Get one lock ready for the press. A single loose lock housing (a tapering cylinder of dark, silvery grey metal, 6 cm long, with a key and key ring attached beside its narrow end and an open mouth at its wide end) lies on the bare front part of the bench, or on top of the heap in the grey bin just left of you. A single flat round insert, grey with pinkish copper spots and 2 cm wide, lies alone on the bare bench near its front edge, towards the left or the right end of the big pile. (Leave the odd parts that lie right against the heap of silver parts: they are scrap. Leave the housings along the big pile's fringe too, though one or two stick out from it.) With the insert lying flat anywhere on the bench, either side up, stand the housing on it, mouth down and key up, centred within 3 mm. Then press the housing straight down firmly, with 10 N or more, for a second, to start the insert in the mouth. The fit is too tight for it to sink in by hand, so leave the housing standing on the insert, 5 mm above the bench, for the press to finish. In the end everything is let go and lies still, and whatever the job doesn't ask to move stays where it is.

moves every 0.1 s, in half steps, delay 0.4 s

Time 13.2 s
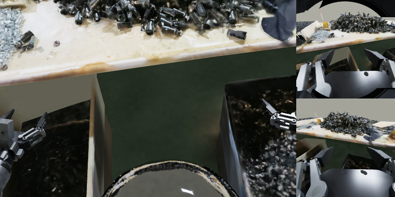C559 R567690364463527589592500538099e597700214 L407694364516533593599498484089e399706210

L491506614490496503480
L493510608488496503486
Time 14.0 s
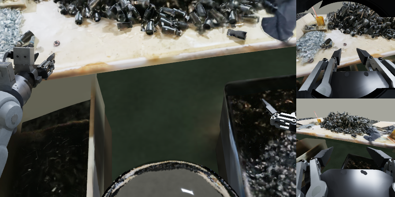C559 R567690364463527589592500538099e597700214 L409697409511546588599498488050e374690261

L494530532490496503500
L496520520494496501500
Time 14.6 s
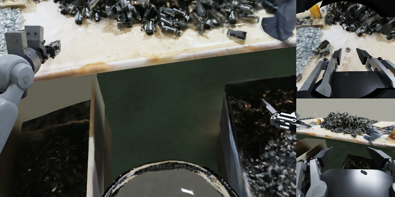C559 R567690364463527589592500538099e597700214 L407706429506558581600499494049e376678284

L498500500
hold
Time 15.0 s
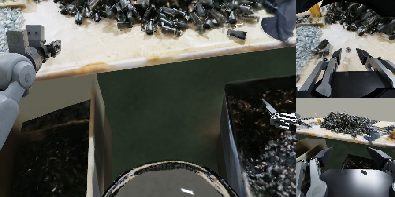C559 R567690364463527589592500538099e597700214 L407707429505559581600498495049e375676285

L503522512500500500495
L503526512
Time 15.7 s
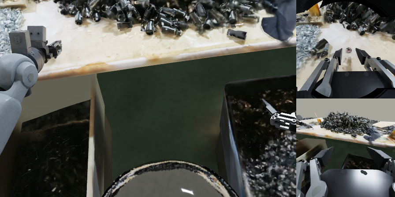C559 R567690364463527589592500538099e597700214 L408710431506559581600498494045e376676286

L501514506e495478507
L501514506e493472509
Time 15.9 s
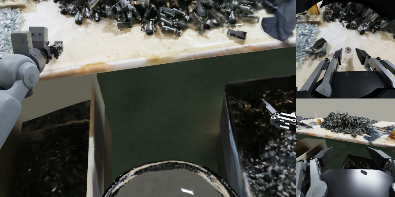C559 R567690364463527589592500538099e597700214 L407711432505559581600498495045e375673287

L496506504500500502460
L496502502500500502460
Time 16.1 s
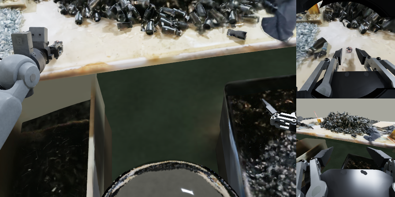C559 R567690364463527589592500538099e597700214 L407712433505559581600499495045e375672287

L496502500500500500468
L498502500500500500481
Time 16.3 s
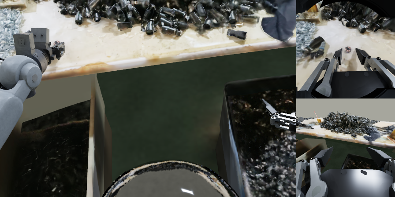C559 R567690364463527589592500538099e597700214 L408714433506559581600498494045e375671288

L498502500500500500481
L498502500500500500481
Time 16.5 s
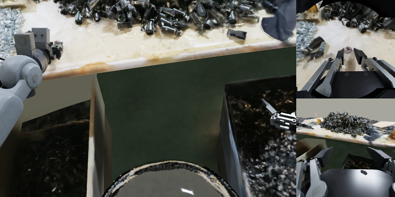C559 R567690364463527589592500538099e597700214 L408714434505559581600498494033e375669288

hold
hold
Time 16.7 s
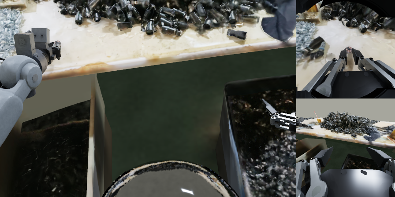C559 R567690364463527589592500538099e597700214 L408714434505559581600499494020e375669288

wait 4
L502492500
L506486499
L527476497
L545468497e502480514
L577466495e507482523
L591474493
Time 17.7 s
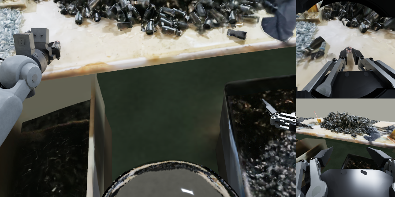C559 R567690364463527589592500538099e597700214 L408714434505559581600499494020e374669288

L610486489
L610490489
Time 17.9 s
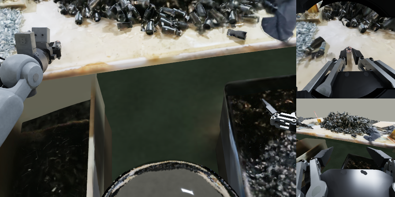C559 R567690364463527589592500538099e597700214 L410713433505560580600499495020e375668289

L612500487
L610506487e535506540
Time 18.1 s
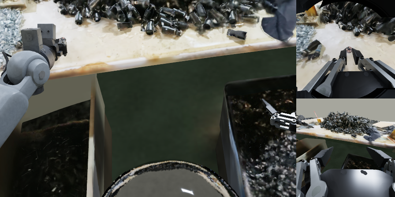C559 R567690364463527589592500538099e597700214 L416709433504559581600499496020e376667291

L596512487e532500538
L580512491
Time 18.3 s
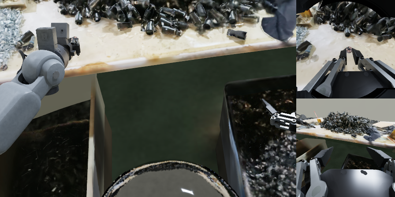C559 R567690364463527589592500538099e597700214 L427708432504559581600499495020e378668295

L555514494
L541518495
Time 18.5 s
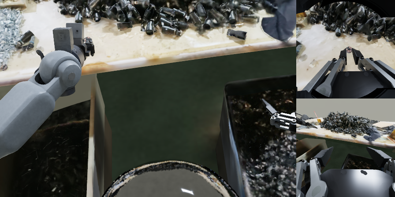C559 R567690364463527589592500538099e597700214 L437709431505559581600499495020e382670298

L521520496
L512516497e503488508
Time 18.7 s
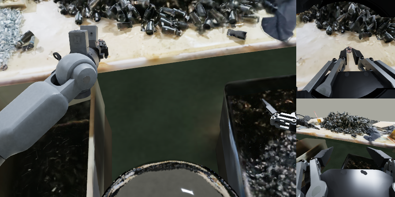C559 R567690364463527589592500538099e597700214 L446710430505559581600499495020e385670302

L504510498e497482508
L502502500
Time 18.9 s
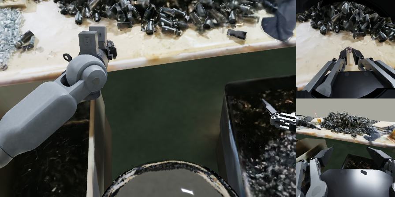C559 R567690364463527589592500538099e597700214 L451711429505559581600499494020e387671304

hold
hold
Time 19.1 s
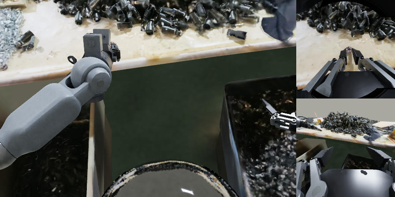C559 R567690364463527589592500538099e597700214 L453714429506559581600498494020e388671305

hold
hold
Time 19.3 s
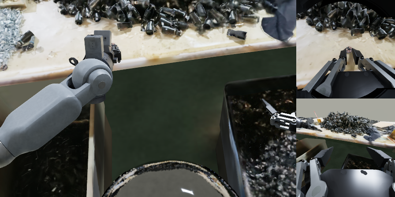C559 R567690364463527589592500538099e597700214 L454714429505559581600499494020e388670305

L500500500500500500521
L500500500500500500521
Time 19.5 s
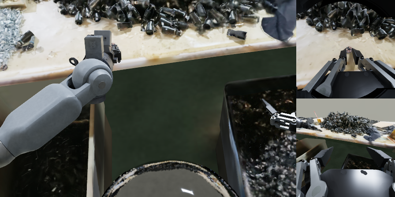C559 R567690364463527589592500538099e597700214 L454714429505559581600499494020e388670305

L500500500500500500518
L502500500500500500505
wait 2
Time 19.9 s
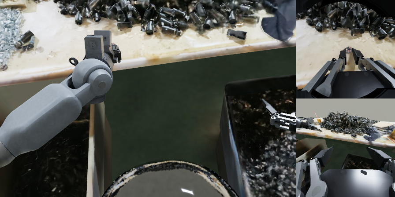C559 R567690364463527589592500538099e597700214 L454714429505559581600499494022e388670305

hold
L499490494
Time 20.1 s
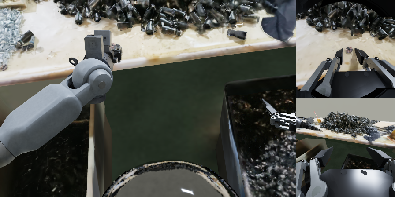C559 R567690364463527589592500538099e597700214 L454714429505559581600499494039e388670305

L497480488502502500500
L485460474506506501500
L474448463508508499500
L454442446512510497500
